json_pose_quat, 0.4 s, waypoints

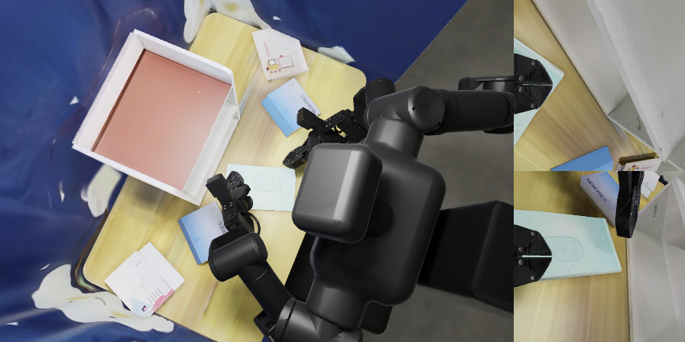R 176 -145 99, 47 50 -73, 27 -87 -42, 3. L 309 -39 96, 35 -58 -73, -64 -72 27, 2. Camera 169 116 1287, 7 -16 -98, -92 -39 0
{"right": {"position": [0.176, -0.145, 0.099], "rotation": [0.247, -0.927, -0.071, -0.273], "gripper": 0.003}, "left": {"position": [0.309, -0.039, 0.096], "rotation": [0.240, 0.886, -0.285, 0.276], "gripper": 0.002}}

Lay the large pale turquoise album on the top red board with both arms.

{"right": {"position": [0.181, -0.156, 0.080], "rotation": [0.249, -0.934, -0.064, -0.248]}, "left": {"position": [0.328, -0.088, 0.076], "rotation": [0.232, 0.898, -0.284, 0.243]}}
